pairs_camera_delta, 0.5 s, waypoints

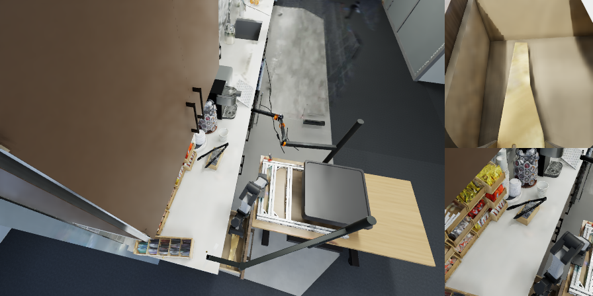R 101 653 1536, -17 97 17, -96 -20 17, 54. Camera 1719, 0 -54 -84

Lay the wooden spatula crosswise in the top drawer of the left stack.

position x=+0 y=+18 z=+10 rotation rx=-3.8 ry=-3.6 rz=-0.1 grip=-40
